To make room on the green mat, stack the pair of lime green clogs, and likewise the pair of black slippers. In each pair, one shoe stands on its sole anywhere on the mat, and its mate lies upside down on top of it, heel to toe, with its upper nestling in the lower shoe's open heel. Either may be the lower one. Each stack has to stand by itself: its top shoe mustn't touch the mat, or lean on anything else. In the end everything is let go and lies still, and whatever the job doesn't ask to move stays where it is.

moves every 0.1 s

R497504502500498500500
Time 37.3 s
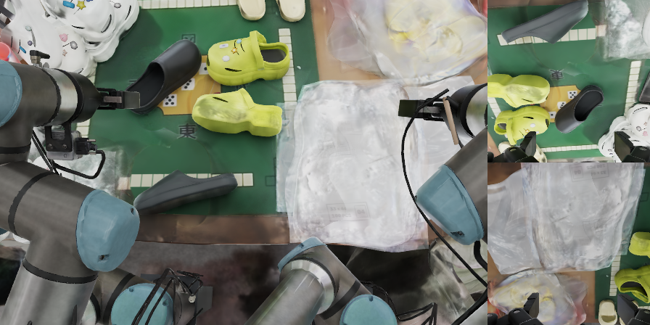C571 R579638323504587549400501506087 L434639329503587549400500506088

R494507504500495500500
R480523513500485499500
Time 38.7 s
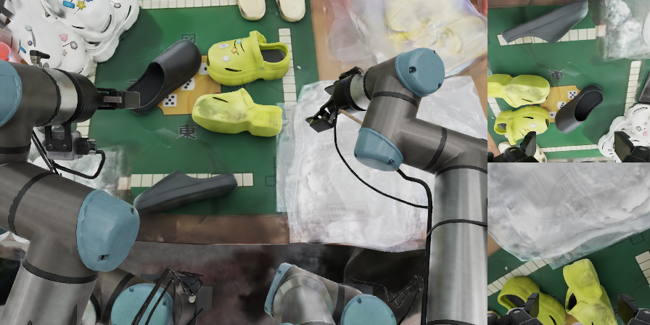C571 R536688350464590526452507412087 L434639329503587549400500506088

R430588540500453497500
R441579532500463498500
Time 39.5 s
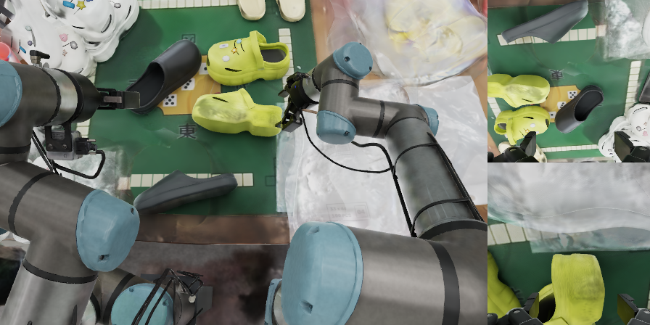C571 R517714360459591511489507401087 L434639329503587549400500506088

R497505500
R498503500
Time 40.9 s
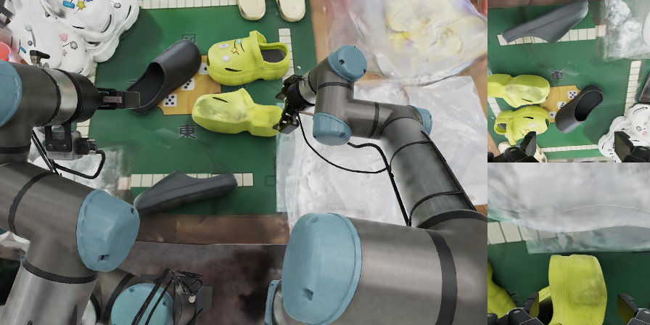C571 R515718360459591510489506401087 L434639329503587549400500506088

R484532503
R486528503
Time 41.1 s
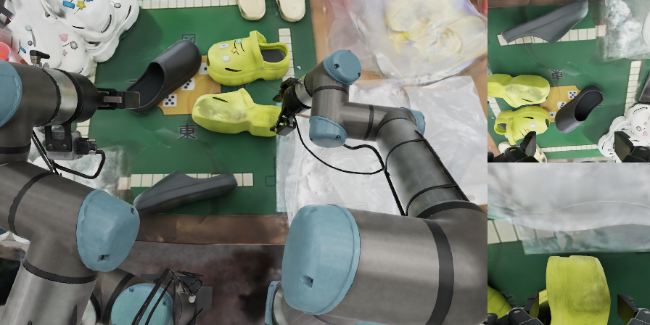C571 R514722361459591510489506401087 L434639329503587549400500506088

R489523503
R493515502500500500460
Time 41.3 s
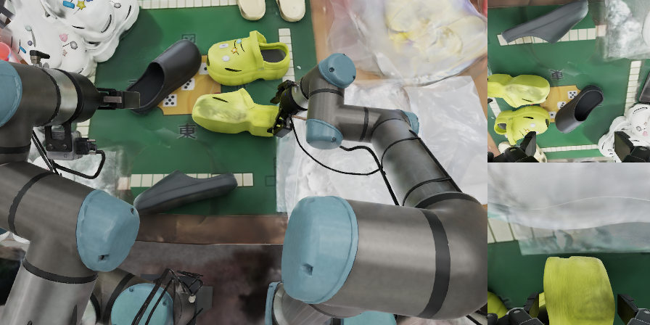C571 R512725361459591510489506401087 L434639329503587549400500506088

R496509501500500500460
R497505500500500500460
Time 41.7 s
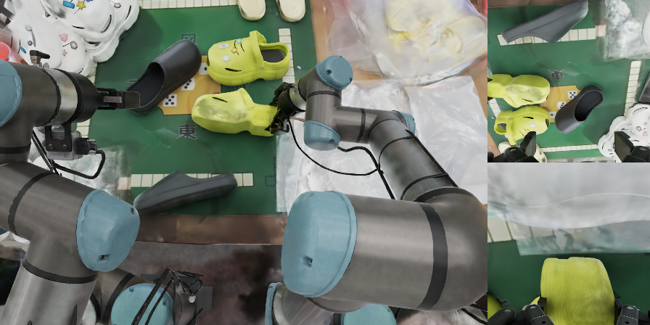C571 R511727361459591510489506401066 L434639329503587549400500506088

R499501500500500500460
R500500500500500500460
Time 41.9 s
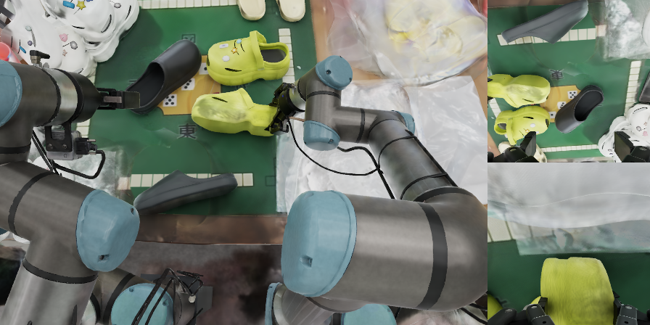C571 R511727361459591510489506401065 L434639329503587549400500506088

R500500500500500500460
R500492499500500500460
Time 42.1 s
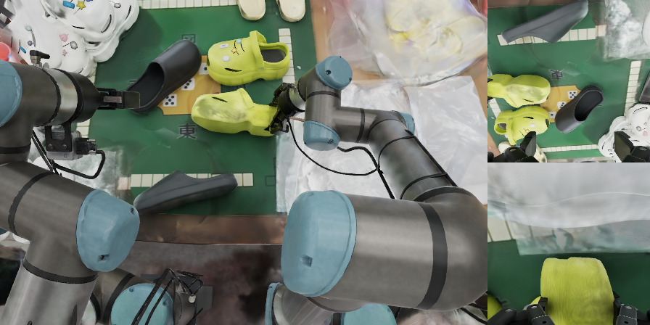C571 R511727361459591510489506401065 L434639329503587549400500506088

R500485499
R501468499
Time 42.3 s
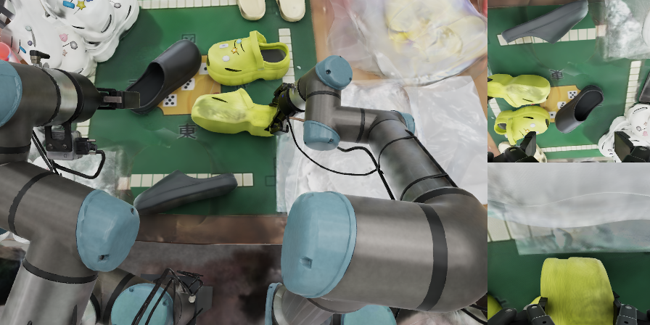C571 R511726361459591510489506401065 L434639329503587549400500506088

R501451501
R501437501
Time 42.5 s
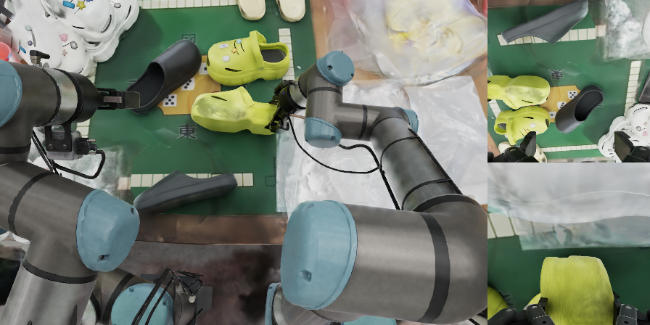C571 R511721361459591510489506401065 L434639329503587549400500506088

R501427501
R501431501
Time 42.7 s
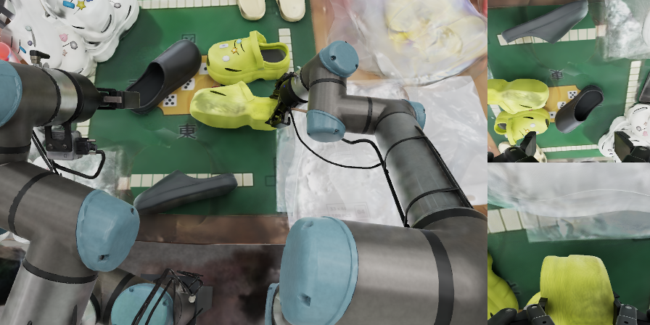C571 R511713361459591510489506401064 L434639329503587549400500506088

R501438500
R501454500
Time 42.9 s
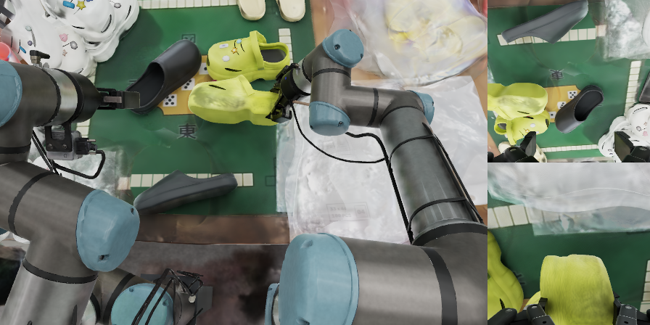C571 R511706361459591510489506401064 L434639329503587549400500506088

R501469500
R501481500
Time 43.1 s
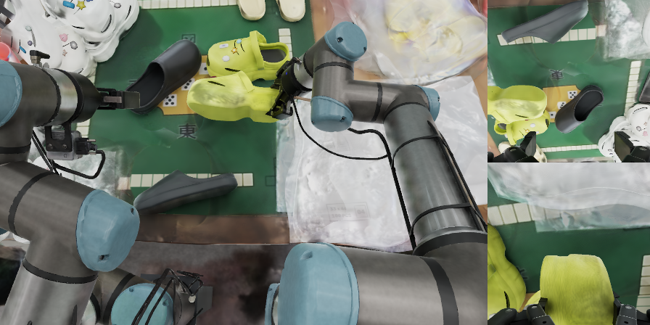C571 R511702361459591510489506401064 L434639329503587549400500506088

R501489500
R501493501
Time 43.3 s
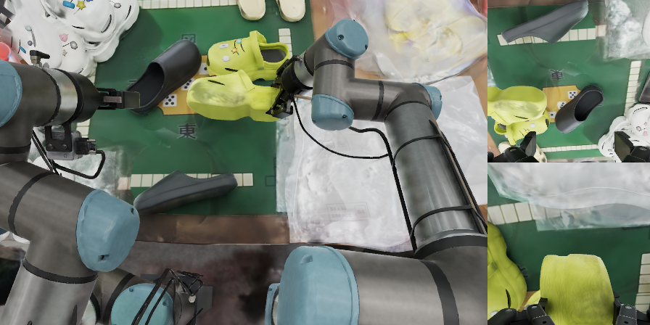C571 R511700361459591510489506401064 L434639329503587549400500506088

R501496501
R501498501
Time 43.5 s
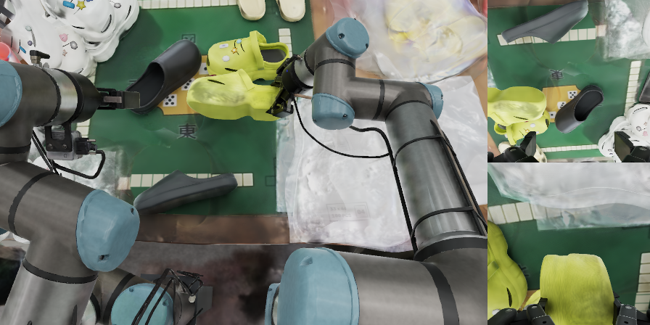C571 R511700361459591510489506401064 L434639329503587549400500506088

hold
hold
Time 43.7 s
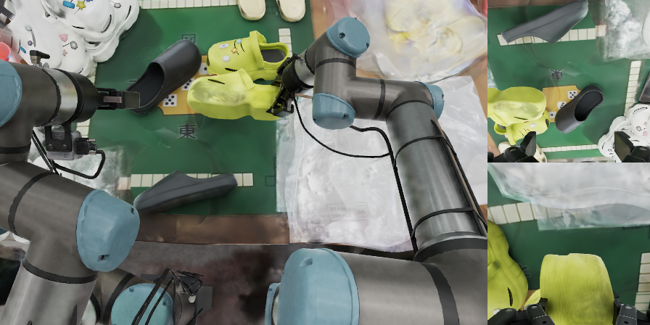C571 R511699361459591510489506401064 L434639329503587549400500506088

hold
hold
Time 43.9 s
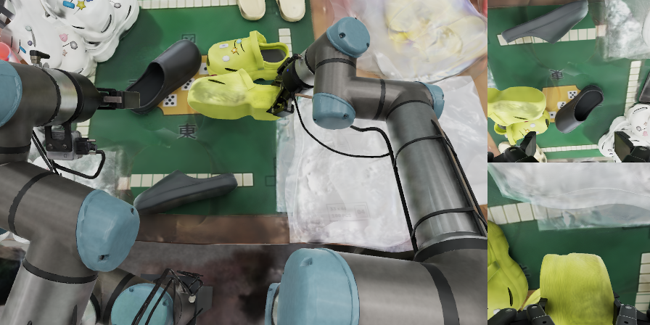C571 R511699361459591510489506401064 L434639329503587549400500506088

hold
hold
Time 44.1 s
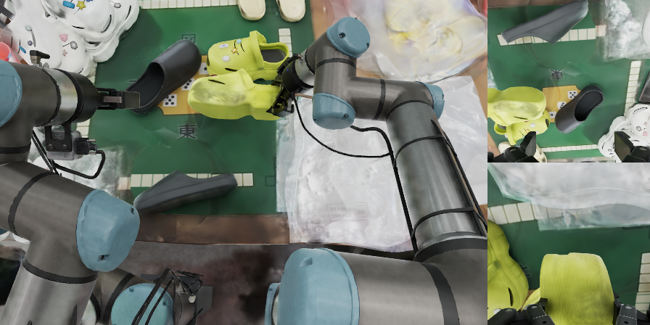C571 R511699361459591510489507401064 L434639329503587549400500506088

hold
hold
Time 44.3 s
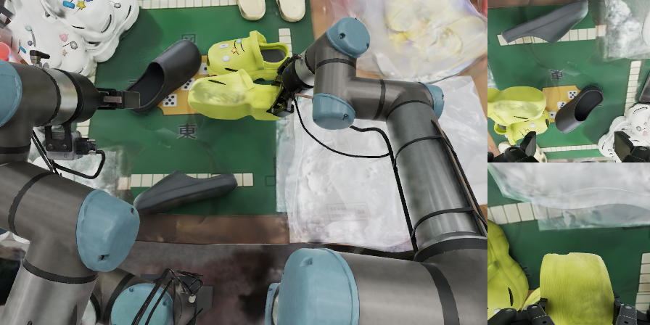C571 R511699361459591510489507401064 L434639329503587549400500506088

hold
hold
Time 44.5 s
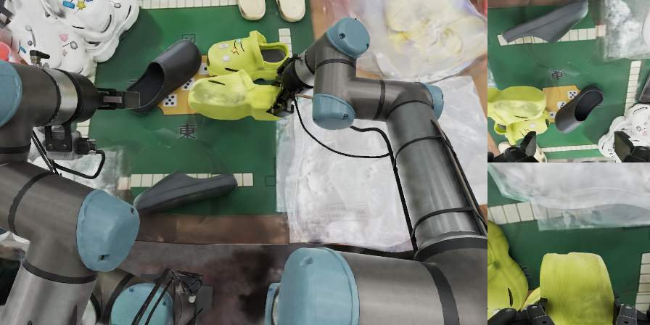C571 R511700361459591510489506401064 L434639329503587549400500506088

hold
hold
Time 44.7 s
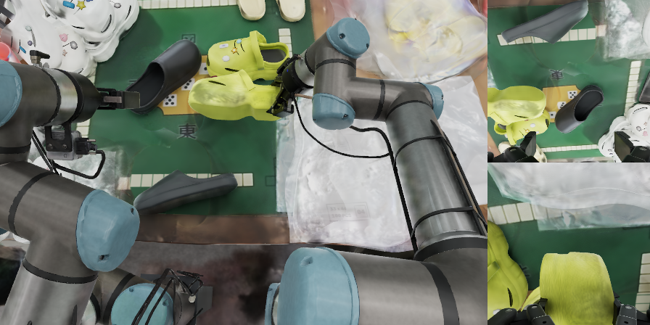C571 R511700361459591510489506401064 L434639329503587549400500506088

hold
hold
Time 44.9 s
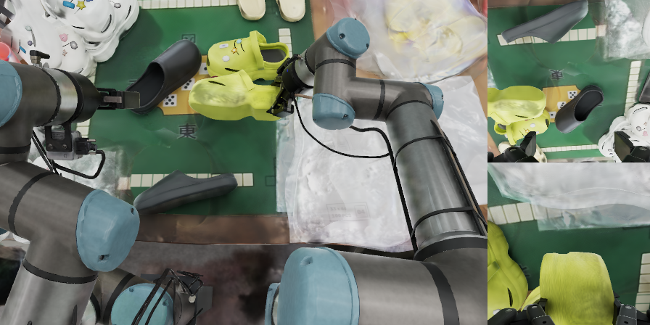C571 R511700361459591510489506401064 L434639329503587549400500506088

hold
hold
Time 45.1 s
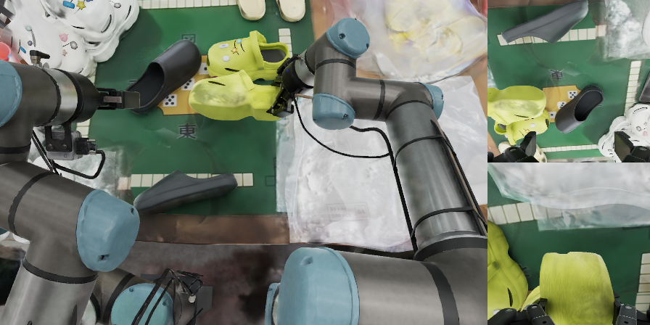C571 R511700361459591510489506401064 L434639329503587549400500506088

hold
hold
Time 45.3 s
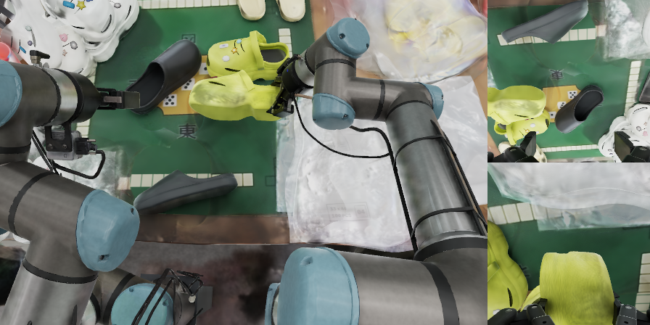C571 R511700361459591510489506401064 L434639329503587549400500506088

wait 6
R500496500502498499490
R500493500503496498490
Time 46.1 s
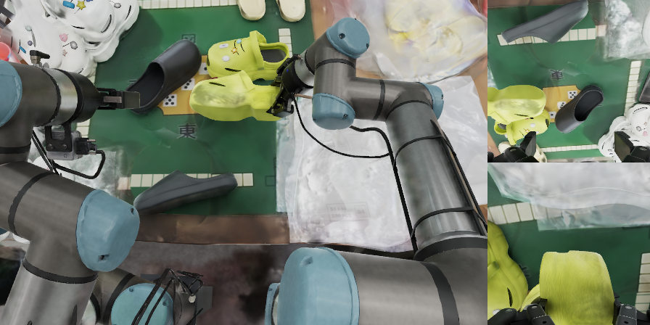C571 R511699361459591510490506401064 L434639329503587549400500506088

R500476500511484490490
R501461501519473483490
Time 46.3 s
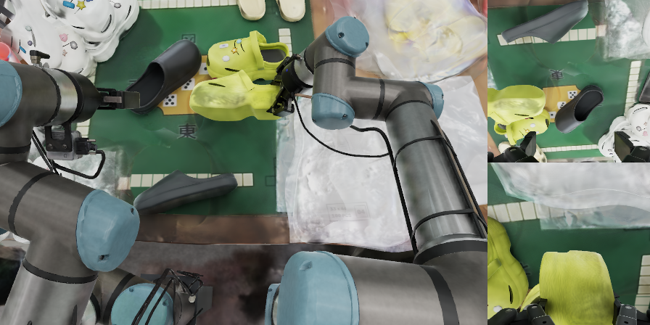C571 R511698361461591511494510401064 L434639329503587549400500506088

R502445501528458472490
R502433502535447463490
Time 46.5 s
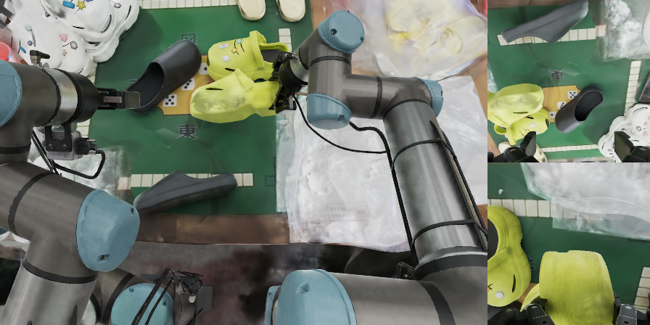C571 R511692361468593516511520403064 L434639329503587549400500506088

R503435503538439455490
R503439503539436450490
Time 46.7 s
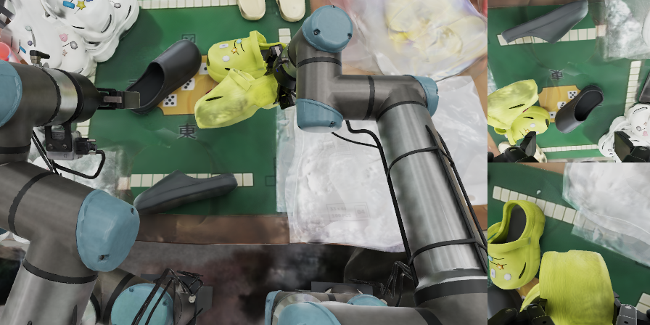C571 R512684362480595525539531413064 L434639329503587549400500506088

R503455503537436445490
R503469502535438442490
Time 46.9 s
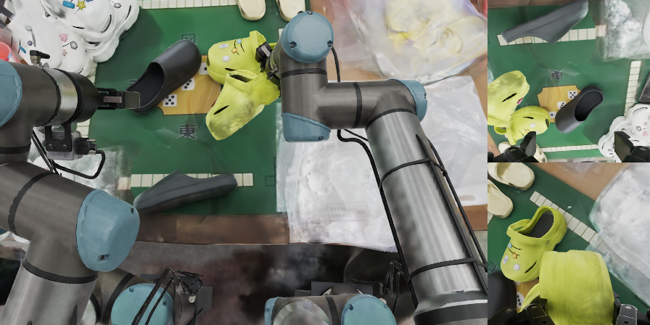C571 R512678362492593537567532433064 L434639329503587549400500506088

R502481505531442439490
R501489508529446437490
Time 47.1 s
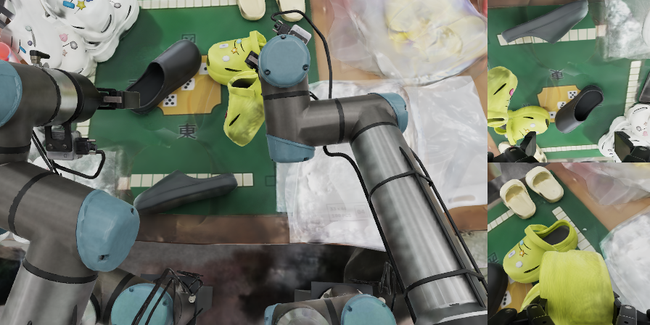C571 R512675363504587549588520457064 L434639329503587549400500506088

R498494520525451435490
R495497531523456434490
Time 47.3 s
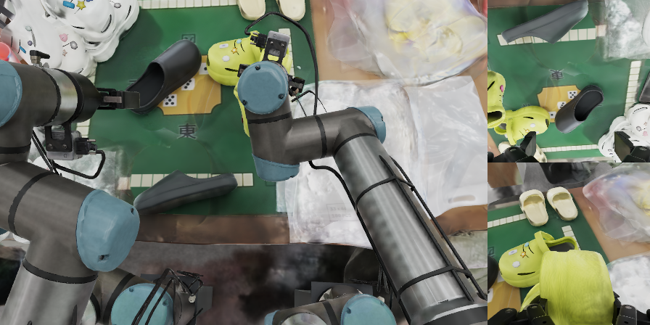C571 R512675365514578561598499479064 L434639329503587549400500506088

R492500547519462433490
R488502559517468433490
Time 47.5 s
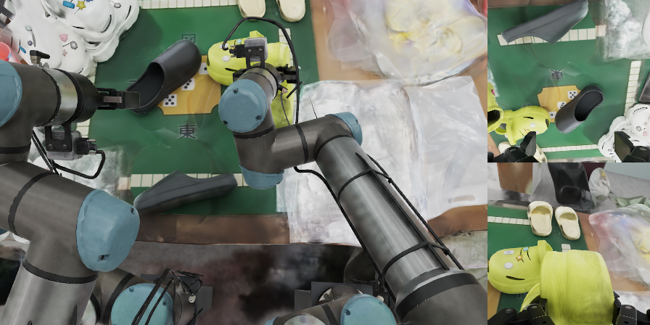C571 R511674370523566571596473494064 L434639329503587549400500506088

R486504569514475433490
R484504575512480433490
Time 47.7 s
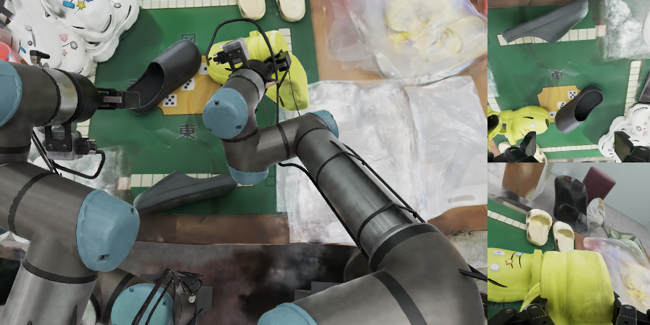C571 R510674379530553579585447503064 L434639329503587549400500506088

R484506577509487436490
R483507578506492439490
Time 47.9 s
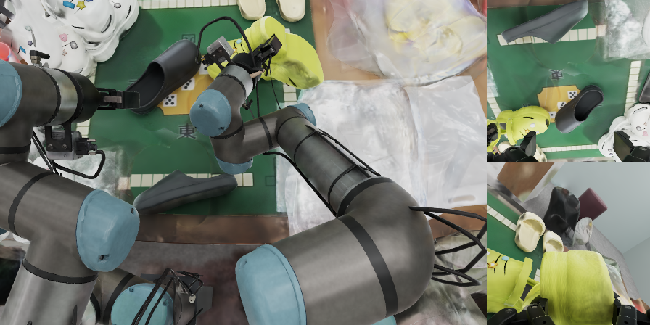C571 R507674389538540584567426505064 L434639329503587549400500506088

R484508573504497448490
R485509569502500456490
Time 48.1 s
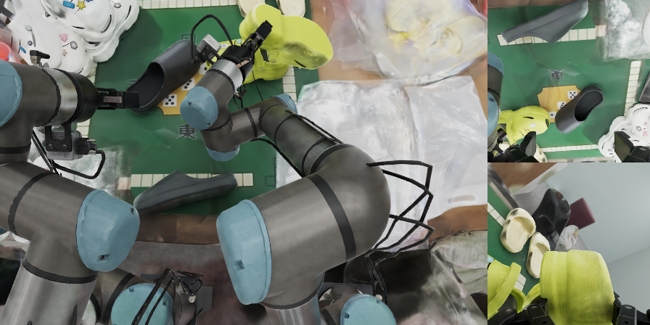C571 R505675398544528586548412504064 L434639329503587549400500506088

R487514556501501469490
R488518544500502479490
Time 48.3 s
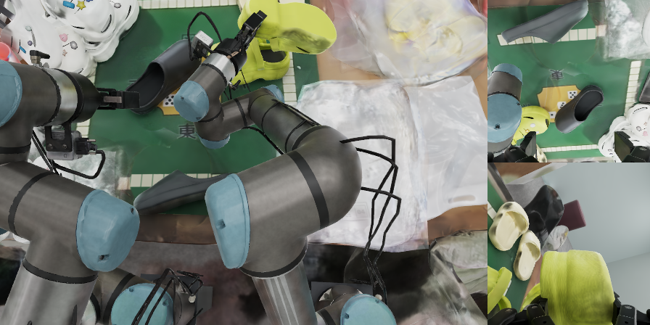C571 R503676406548520586535406503064 L434639329503587549400500506088

R488527531500502488490
R488533521500501493490
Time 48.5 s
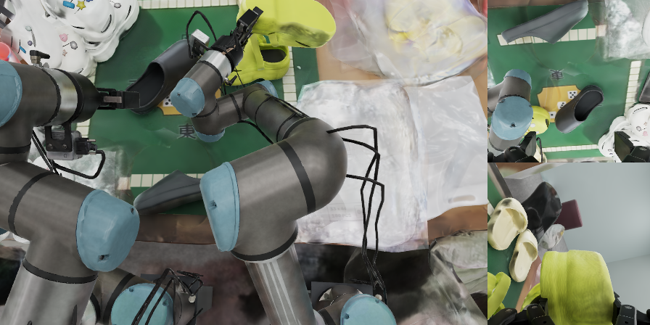C571 R502679410549517585529404503064 L434639329503587549400500506088

R489537513500501496490
R489538509
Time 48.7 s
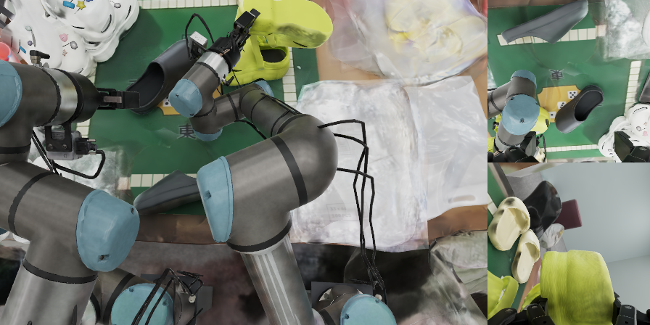C571 R500683412550516585527404503064 L434639329503587549400500506088

R492531506
R494524504
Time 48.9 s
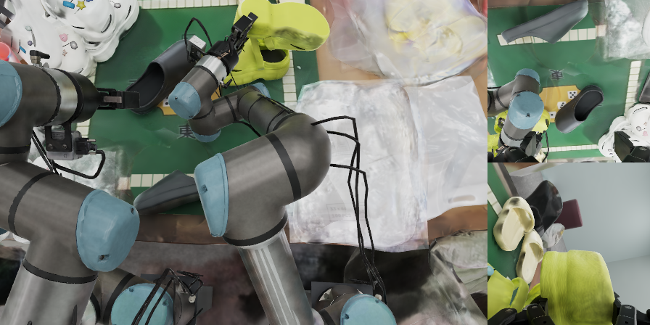C571 R499687413550516585527404503064 L434639329503587549400500506088

R496516502
R498510501
